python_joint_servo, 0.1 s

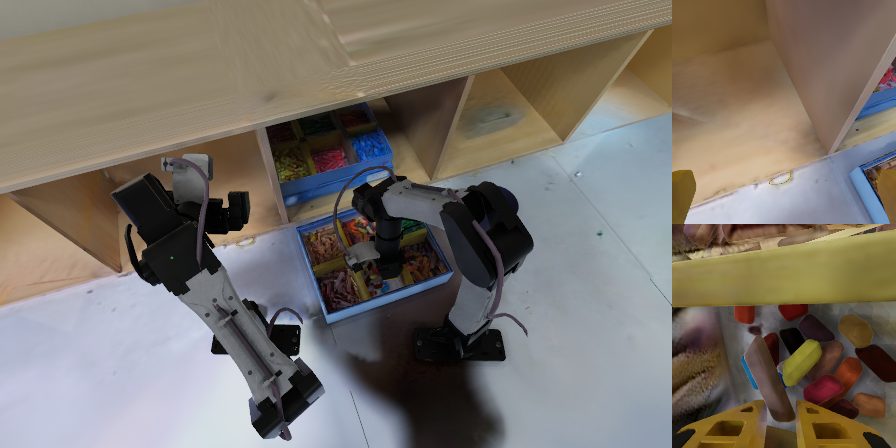R joints 37 101 59 -66 -10 -69, 159 -68 44, -34 -2 -94, 91 26 -33, 13. L joints 41 40 66 -66 33 26, 192 279 319, 84 2 -55, 2 -100 -2, 94. Camera -177 30 872, 49 3 -87, 3 -100 -2
right.servo_j([0.650, 1.756, 1.038, -1.145, -0.181, -1.206])
right.gripper.move(0.013)
left.servo_j([0.717, 0.699, 1.147, -1.154, 0.571, 0.452])
left.gripper.move(0.094)

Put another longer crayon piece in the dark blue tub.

right.servo_j([0.609, 1.924, 1.211, -1.297, -0.263, -1.273])
right.gripper.move(0.008)
